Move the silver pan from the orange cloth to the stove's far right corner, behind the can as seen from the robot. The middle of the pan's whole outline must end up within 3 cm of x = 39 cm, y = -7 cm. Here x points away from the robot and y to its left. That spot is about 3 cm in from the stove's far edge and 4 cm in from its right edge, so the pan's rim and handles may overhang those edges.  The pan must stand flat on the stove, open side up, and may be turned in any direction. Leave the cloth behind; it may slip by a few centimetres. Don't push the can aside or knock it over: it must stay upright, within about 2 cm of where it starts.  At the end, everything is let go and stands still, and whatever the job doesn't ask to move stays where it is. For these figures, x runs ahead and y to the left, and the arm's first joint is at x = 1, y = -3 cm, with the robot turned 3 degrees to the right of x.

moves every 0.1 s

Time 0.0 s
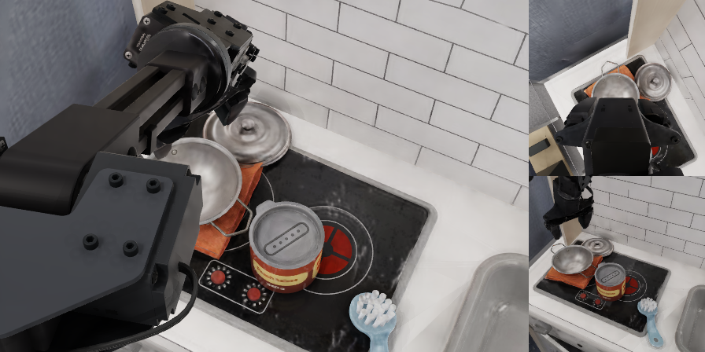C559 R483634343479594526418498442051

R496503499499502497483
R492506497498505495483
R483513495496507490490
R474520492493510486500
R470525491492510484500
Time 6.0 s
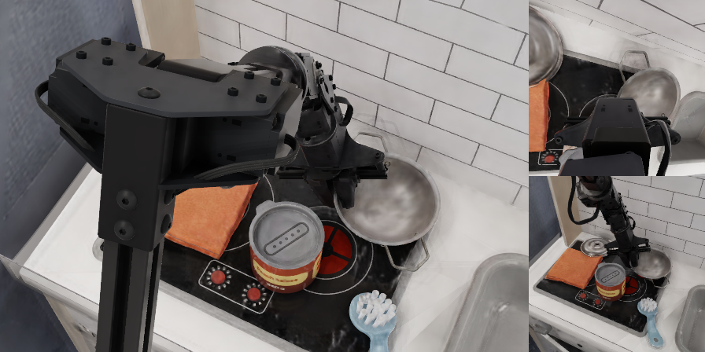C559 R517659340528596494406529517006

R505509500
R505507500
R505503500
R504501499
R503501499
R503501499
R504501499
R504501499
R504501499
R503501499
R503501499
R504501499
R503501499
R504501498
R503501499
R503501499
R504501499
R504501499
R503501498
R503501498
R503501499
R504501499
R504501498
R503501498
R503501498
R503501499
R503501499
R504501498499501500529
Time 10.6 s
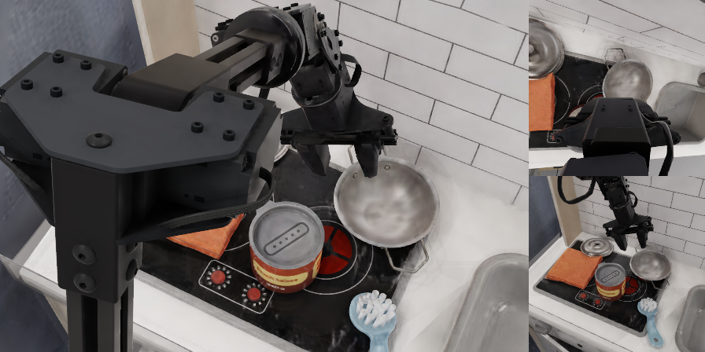C559 R517644340530595495407530521034

R499499497
R499499498
R499498498
R499498498
R499499498
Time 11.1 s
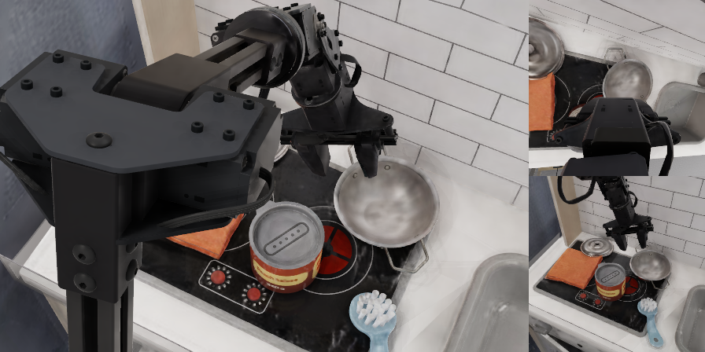C559 R517644340530595495407530520034

R499499498
R499499497
R499499497
R499498498
R499498498
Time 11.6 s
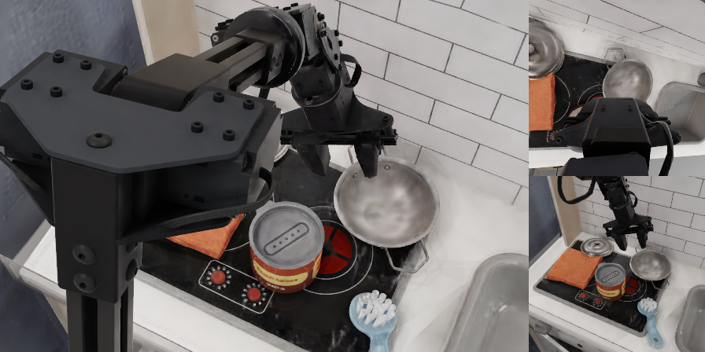C559 R517644340530595495407530520034

R499499498
R499499498
R499499497
R499499497
R499498498
R499498498
R499499498
R499499498
R499499497
R499499497
R499498498
R499498498
R499499498
R499499498
R499499497
R499499497
R499498498
R499498498
R499499498
R499499498
R499499498
done
